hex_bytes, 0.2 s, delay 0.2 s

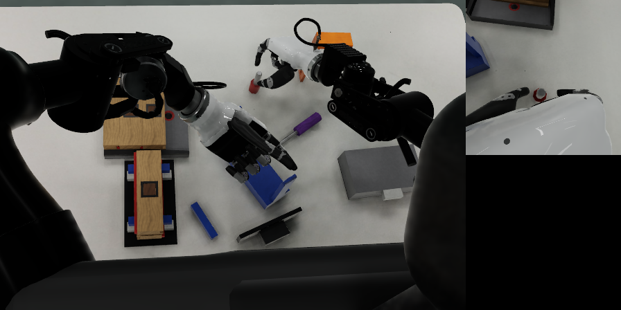R 174 819 549, -62 78 -3, -16 -9 98, 36, tips -36 115 223, -30 169 205, -40 120 159, -60 125 150, -80 130 142. L 176 619 260, 87 -13 -47, 32 88 36, 57, tips 36 108 226, 29 180 206, 41 123 159, 61 128 151, 82 134 144. Camera 879, 13 91 40, 99 -14 0

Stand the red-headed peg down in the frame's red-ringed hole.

7DF7FA827800800800A8880080080080080080080080080080080080080080080080080080080080080057D800800800800800800800800800800800800800800800
